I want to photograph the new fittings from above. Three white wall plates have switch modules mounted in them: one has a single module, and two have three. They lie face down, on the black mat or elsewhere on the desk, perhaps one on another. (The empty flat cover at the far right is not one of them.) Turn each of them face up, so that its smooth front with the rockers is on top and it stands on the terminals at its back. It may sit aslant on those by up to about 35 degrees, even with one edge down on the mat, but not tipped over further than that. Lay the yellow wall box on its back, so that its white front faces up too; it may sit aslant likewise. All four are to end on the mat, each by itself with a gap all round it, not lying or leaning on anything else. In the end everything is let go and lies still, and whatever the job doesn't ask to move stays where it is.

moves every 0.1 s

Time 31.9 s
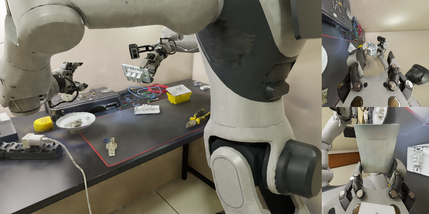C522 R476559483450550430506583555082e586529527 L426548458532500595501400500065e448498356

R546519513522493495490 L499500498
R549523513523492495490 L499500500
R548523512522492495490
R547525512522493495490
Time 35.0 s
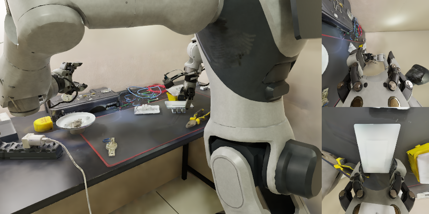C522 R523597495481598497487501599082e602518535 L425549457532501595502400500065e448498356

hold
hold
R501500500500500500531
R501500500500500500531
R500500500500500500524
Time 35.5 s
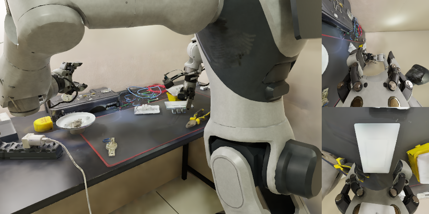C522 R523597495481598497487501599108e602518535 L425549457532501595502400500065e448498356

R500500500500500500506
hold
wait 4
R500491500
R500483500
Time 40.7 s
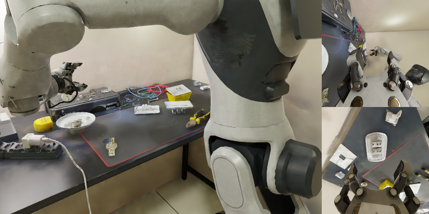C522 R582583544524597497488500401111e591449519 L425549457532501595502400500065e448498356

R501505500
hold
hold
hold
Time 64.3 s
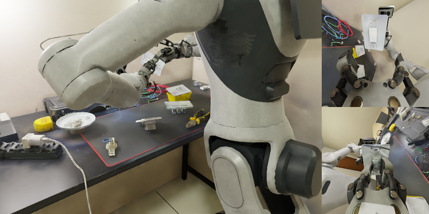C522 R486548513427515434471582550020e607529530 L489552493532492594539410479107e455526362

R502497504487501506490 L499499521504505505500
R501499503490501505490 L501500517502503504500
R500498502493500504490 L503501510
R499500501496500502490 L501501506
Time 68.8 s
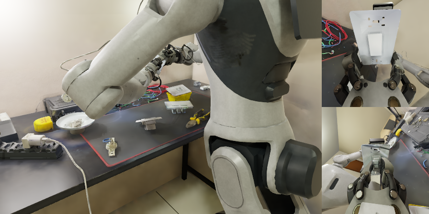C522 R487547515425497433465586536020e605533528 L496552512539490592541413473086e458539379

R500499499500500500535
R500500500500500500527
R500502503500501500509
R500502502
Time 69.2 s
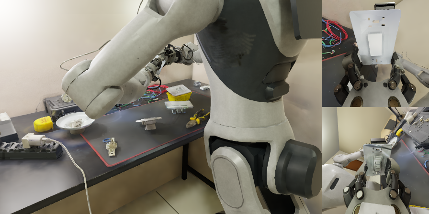C522 R487546514426496433464586535053e605533528 L496552512539491592541413474086e457539379

hold
hold
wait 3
R504500506 L496499493
R507500511 L491499486
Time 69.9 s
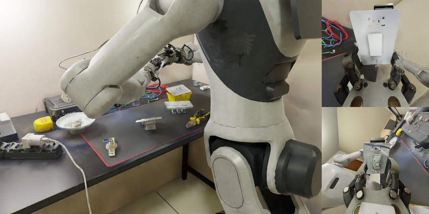C522 R488547515426496433464586535053e606533528 L495552511539490592541413473086e456538377

R513500522 L489502484499503506490
R517499529 L490503484497507511490
R518500532 L489503487496510516490
R518500530 L488504490495512518490
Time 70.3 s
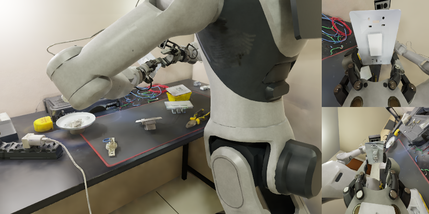C522 R495547525426496433464586535053e607532529 L491554504551503586552419472086e452530374

R514500525 L486506491495512519490
R510499520 L484508490495512519490
R506499512 L484510490495512519490
R504499508 L484512491495512519490
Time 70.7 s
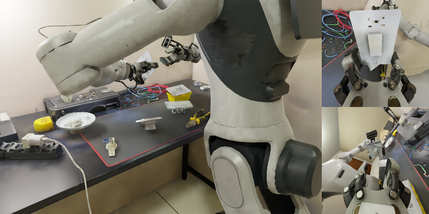C522 R499547532425497434464586536053e607531529 L487558500561523576565432468086e448524375

R502499504 L484514491495512519490e495495508
L483514491495512519490e496497508
L483514492496511518490
L483514493496512518490
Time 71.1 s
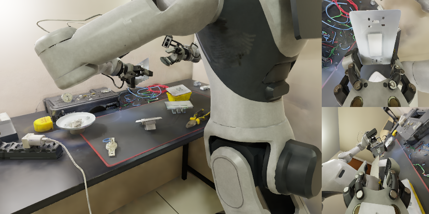C522 R499547533425497434464586536053e607531529 L480565495564546561576449459086e446522379

L484517492495512519490
L485517493495512519490
L486518492495512518490
L486519493495512518490
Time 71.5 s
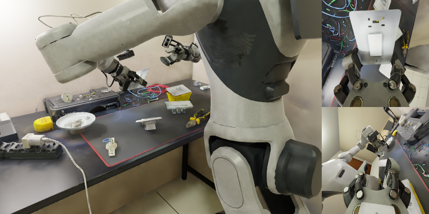C522 R499547533425497434464586536053e607531529 L473572491558568545579467448086e444520384

L487520493495513518490
L489520495495513518490
L490521495495512518490
L491521495495512518490
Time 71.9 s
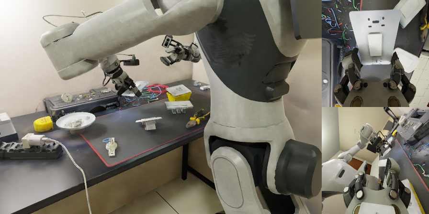C522 R499547533425497434464586536053e607531529 L466583487541587528574486434086e443520392

L492521496494513518490
L495520497494513518490
L496519498495511516490
L499519498496511513490
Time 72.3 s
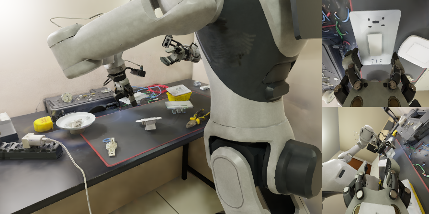C522 R499547533425497434464586536054e607531529 L462591485521597515564498423086e444521398

L501521499498507508490
L502523500499503503490
L502521499e500499505
L503515500e499496504
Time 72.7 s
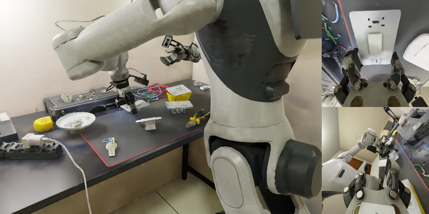C522 R499547533425497434464586536054e607531529 L463599485517598512560500420086e445523400

L499508500
L500506500
L502504501
L503502500
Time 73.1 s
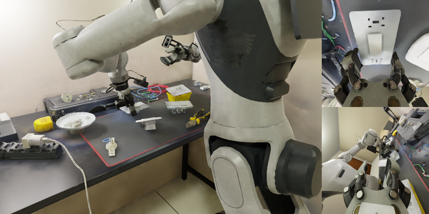C522 R499547533425497434464586536054e607531529 L462601485517598512560500420086e445522401

L502501500
L502501500
L502501500
L502501500
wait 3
L501502501
L501504501
L500505500
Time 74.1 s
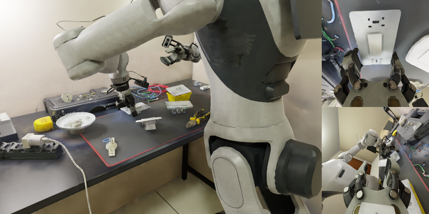C522 R499547533425497434464586536054e607531529 L463602485517598513560500420086e445523401

L499505499
L499505499
L499505499e498494503
L500500500
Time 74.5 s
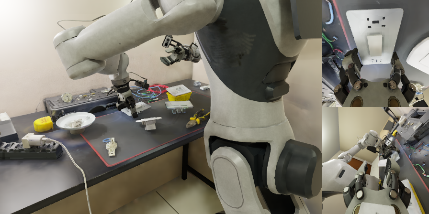C522 R499547533425497434464586536054e607531529 L463603485517598513560500420085e445522401

L500500500500500500490
hold
hold
hold
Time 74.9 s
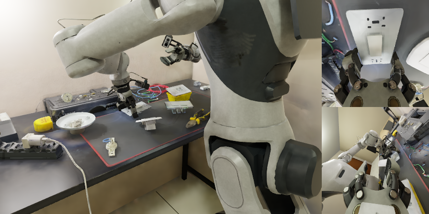C522 R499547533425497434464586536054e607531529 L464603485518598513560500420085e445522402

hold
L498500500500500500527
L499500500500500500527
L499500500500500500522
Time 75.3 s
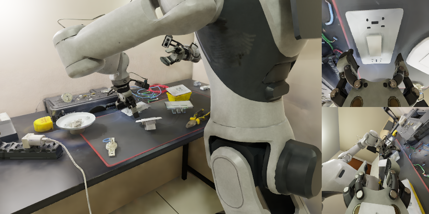C522 R499547533425497434464586536054e607531529 L464603485518598513560500420109e445522402

L499500500500500500505
hold
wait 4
L500494500
L500487500
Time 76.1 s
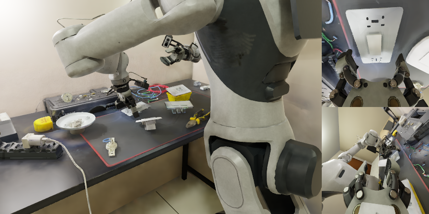C522 R499547533425497434464586536054e607531529 L463602485518598513560499420111e444521401

L500475501
L500467501
L500459502
L500456502
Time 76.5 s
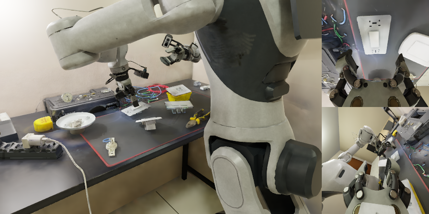C522 R499547533425497434464586536054e607531529 L464588485518598512560499420111e442515400

L500459502
L499463502
L500472501e494476501
L500478501e494476501
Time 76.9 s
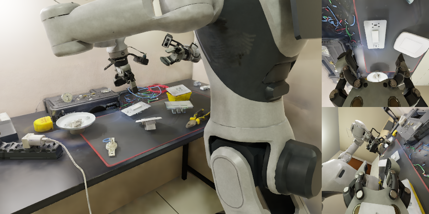C522 R499547533425497434464586536054e607531529 L464576486518597513560500420111e440508400

L499486499
L500491500
L501497499
Le499494501
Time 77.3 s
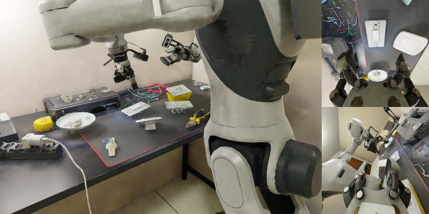C522 R499547533425497434464586536054e607531529 L463572486518597513560500420111e439505400

Le499494501
hold
hold
hold
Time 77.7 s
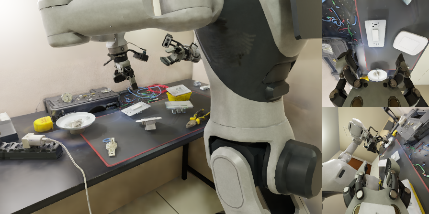C522 R499547533425497434464586536054e607531529 L463572485518598513560500420111e439503400

hold
hold
hold
hold
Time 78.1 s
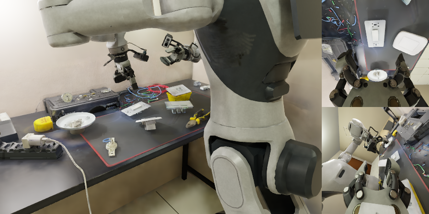C522 R499547533425497434464586536054e607531529 L463572485518598513560500420111e439503400

hold
hold
hold
hold
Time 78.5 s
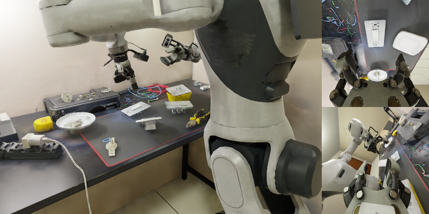C522 R499547533425497434464586536054e607531529 L463572485518598513560500420111e439503400

hold
hold
hold
hold
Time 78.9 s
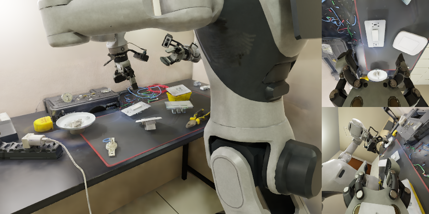C522 R499547533425497434464586536054e607531529 L463572485518598513560500420111e439503400

done
